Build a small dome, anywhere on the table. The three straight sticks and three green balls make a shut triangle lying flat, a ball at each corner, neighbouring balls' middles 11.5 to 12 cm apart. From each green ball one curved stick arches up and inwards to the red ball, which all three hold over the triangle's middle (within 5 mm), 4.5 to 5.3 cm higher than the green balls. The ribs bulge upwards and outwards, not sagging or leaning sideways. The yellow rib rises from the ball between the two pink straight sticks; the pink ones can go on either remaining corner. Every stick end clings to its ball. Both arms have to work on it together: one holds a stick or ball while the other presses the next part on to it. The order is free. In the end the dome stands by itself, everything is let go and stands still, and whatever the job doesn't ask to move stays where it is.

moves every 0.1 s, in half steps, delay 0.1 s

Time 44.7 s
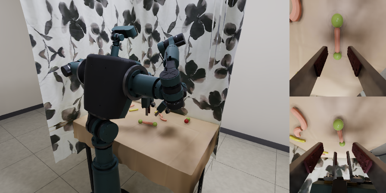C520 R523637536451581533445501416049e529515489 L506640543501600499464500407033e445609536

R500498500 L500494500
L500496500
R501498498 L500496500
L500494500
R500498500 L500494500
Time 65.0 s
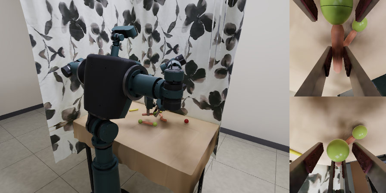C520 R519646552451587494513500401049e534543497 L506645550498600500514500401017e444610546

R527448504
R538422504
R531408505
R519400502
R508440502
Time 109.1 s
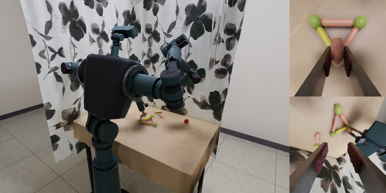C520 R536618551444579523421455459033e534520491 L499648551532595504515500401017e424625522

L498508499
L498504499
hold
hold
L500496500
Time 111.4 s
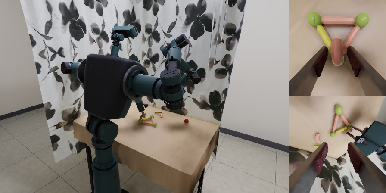C520 R536618551444579523421455459033e534520491 L498649551531595505515500401033e425624521

hold
L496488500
L492476498
L492464498
L490458498
L492442498
L496430500
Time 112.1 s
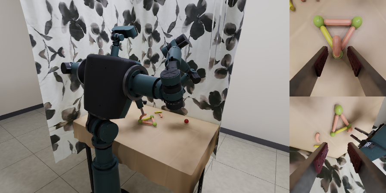C520 R536618551444579523421455459033e534520491 L495639551530595504515500401033e428622521

L500458500
L500488500
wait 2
R500502500501498498500e500502500
R502508501503494495500e499504502
R502514501506486492500e496506503
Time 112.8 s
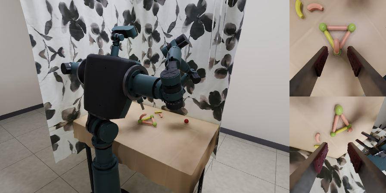C520 R536619551445580522420457458033e534520491 L496632550531595504515499401033e433619521

R502520501508478488500e496508505
R502528501510474483500e493510506
R502534501514468480500e491512505
R504536502514462480500e492516507
R505540503515456476500e490518507
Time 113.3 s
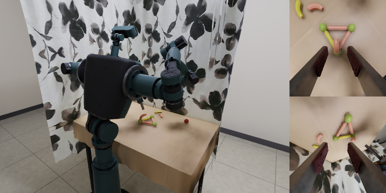C520 R537627551452586517430475433033e533523492 L496632550531595504515499401033e433619521

R505542504516450475500e488516507
R506542507516446475500e488518507
R507540510517442473500e486518507
R506540511517440473500e484518506
R504540515517436473500e483520508
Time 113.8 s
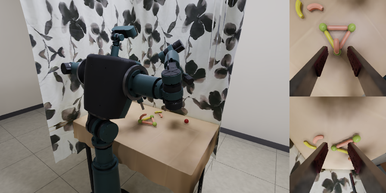C520 R539638554469594511473502404033e529528494 L496632550531595504515499401033e433619521

R502538519517434473500e481520507
R501534522517434473500e482518505
R500530524516432475500e482518505
R496526527515432474500e482518505
R494524528514434475500e483516503
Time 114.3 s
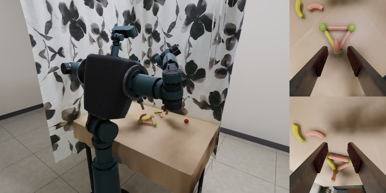C520 R540647560488599512539516409033e525534496 L496632550531595504515499401033e433619521

R492522532514436475500e485518504
R490518531511440476500e483516503
R487514532510442478500e486516502
R487510532509448480500e486514502
R486508529508452482500e487512500
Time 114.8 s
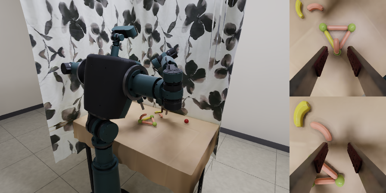C520 R538651568500598519585510448033e521538497 L496632550531595504515499401033e433619521

R484506525508458484500e488510501
R487504523507464486500e491508500
R489504519505472489500e493508501
R492502512503482493500e496506500
R495500506501488494500e497504501
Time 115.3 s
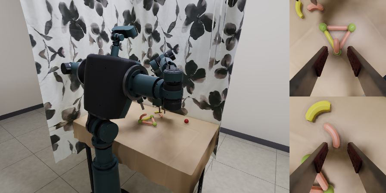C520 R535652574506597525597501476033e519540497 L496632550531595504515499401033e433619521

Re500502500
hold
hold
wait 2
R496512498500506500500
R494524495500512500500
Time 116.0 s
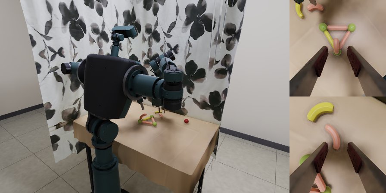C520 R534653574507597525597499477033e518541497 L496632550531595504515499401033e433619521

R494520495500510500500
R499520502
R501524507
R500522504
R503518504
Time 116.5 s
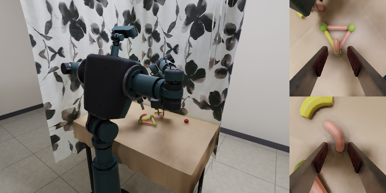C520 R533659575508597525596499473033e518546497 L496632550531595504515499401033e433619521

R501516503
R501510503
R502506501
R500504500500500500473
R500502500500500500474
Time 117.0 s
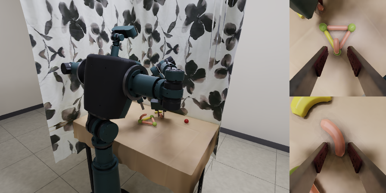C520 R533661575508597525596499473019e520548498 L496632550531595504515499401033e433619521

R500500500500500500488
R500500500500500500491
R500500500500500500491
R500500500500500500491
R500488500
R500478500
R494442493
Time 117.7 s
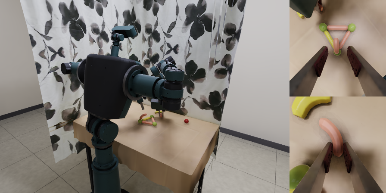C520 R534659575508596525596499472017e518544497 L496632550531595504515499401033e433619521

R488414483
R480400477
R475398473
R487442485
R498484499e503484495
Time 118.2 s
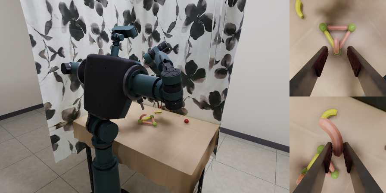C520 R529637570508596525596499473017e510529492 L496632550531595504515499401033e433619521

Re509494500
hold
hold
hold
R498500499e502498501
R496502498499496502490e504500500
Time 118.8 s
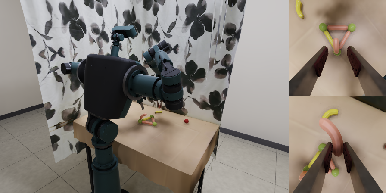C520 R529638569508597525596499473017e510527492 L496632550531595504515499401033e433619521

R496504498498492504490e507502503
R495506497496488505490e512504503
R493506497496486505490e514506504
R491508496497482507490e515504505
R490510493496478509490e519506507
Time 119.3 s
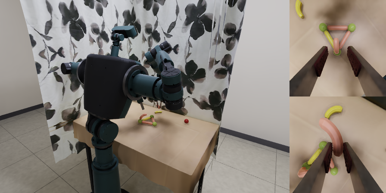C520 R527639569501597522599503485017e513528493 L496632550531595504515499401033e433619521

R487508494496476509490e522508506
R486508493495474511490e525510507
R486508493497472512490e527512508
R483508494499468513490e527512508
R485508495499466515490e530516507
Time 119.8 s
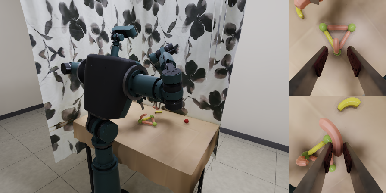C520 R523641567485597517598513512017e520530495 L496632550531595504515499401033e433619521

R483506494503466517490e530516507
R484504492506466516490e531514505
R485502495508464517490e532518506
R485502495509462519490e535524505
R485500495511462518490e535524505
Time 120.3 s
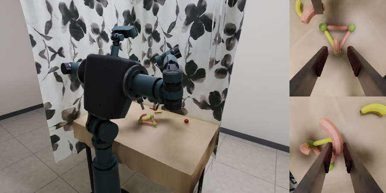C520 R518642565464592513585526547017e528535496 L496632550531595504515499401033e433619521

R486498496515462520490e533522505
R488496497517464519490e534524503
R491494496519464520490e534524503
R491492496522464519490e532526502
R495492496525468518490e531524499
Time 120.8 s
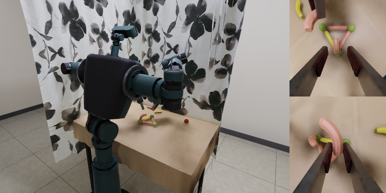C520 R515640564442581512553526580017e538542497 L496632550531595504515499401033e433619521

R497490496525470518490e531524499
R497490496526470519490e529528498
R500490496527472517490e528526497
R502490496528476515490e526522497
R504488497529478514490e524522496
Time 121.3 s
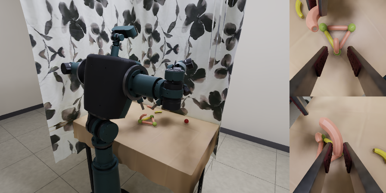C520 R515638564428568513528511595017e545548497 L496632550531595504515499401033e433619521

R504490495527480513490e522522495
R504490495525482512490e522524495
R506492496524484511490e520522496
R506492496524486509490e518520495
R506494496521488508490e515514496
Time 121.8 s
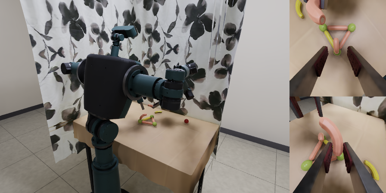C520 R516635563419556516511488599017e550553496 L496632550531595504515499401033e433619521

R506492496516490508490e512514497
R504496495513494506490e508510497
R503498499510496502490e505504498
R501498498505496503490e503504499
Re503502499
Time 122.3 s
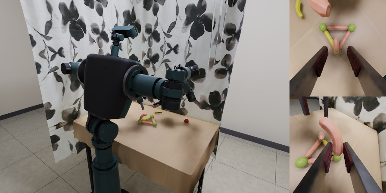C520 R517633562415551516506478597017e552556495 L496632550531595504515499401033e433619521

hold
hold
hold
hold
L500502500500502500500e501500503
L499506502499508502500e501502507
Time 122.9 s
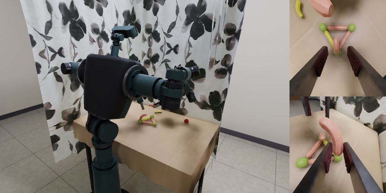C520 R517633562415550516506478597017e553556495 L496632551531595504515500401033e433619522

L500510504501516503500e501502512
L499512506501524503500e501502516
L497514507500530504500e502504523
L496514509498536504500e502504529
L496514514498542504500e502504534
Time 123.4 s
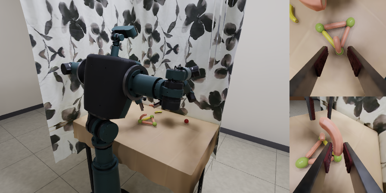C520 R517633562415550516505478597017e553556495 L495636552528596496489499401033e433620527

L495514515497544501500e503504537
L494510517496546498500e501504540
L492506521497550496500e502502543
L493502523497552492500e501500545
L493498523496552489500e501498545
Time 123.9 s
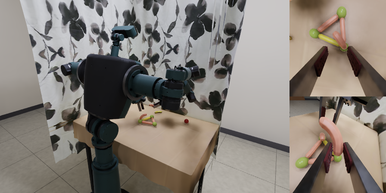C520 R517633562415550516505478597017e553556495 L494638557526595481445498417033e433620537

L493492525495550487500e503496546
L494484528496550485500e504494548
L494480526497548483500e504492548
L496476527497546479500e504492544
L496472527498544477500e503490541
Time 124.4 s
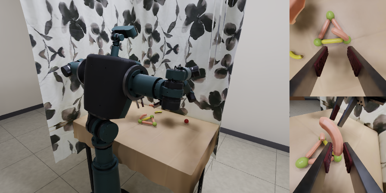C520 R517633562415550516505478597017e553556495 L492634563528590465413508452033e434619549

L494470526499540478500e502490538
L495470524500536476500e501490536
L496472522499530478500e501490531
L496474518500526480500e501490527
L498476514501520483500e501492522
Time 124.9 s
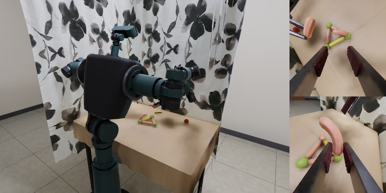C520 R517633562415550516505478597017e553556495 L490627569533583455406528483033e434617558

L498484510501514489500e501494516
L499490506501508494500e500496509
L501496503e501498503
hold
hold
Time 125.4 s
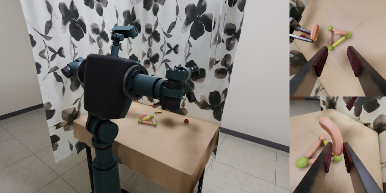C520 R517633562415550516505478597017e553556495 L490624571534582454406533489033e434615561

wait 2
L504500500499504497500e499500502
L519500493501514489500e501500503
L537500487501524478500e501500503
L548498483498530471500e500498504
L553498481498532466500e499498506
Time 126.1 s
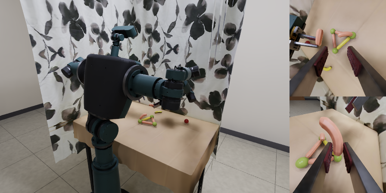C520 R517633562415550516505478597017e553556495 L497624568538576447412547505033e434615561

L554496479499530464500e499498506
L549496481499526469500e500498504
L537496487498520475500e500498504
L524496491499512484500e501498503
L510498498501504494500e500500500
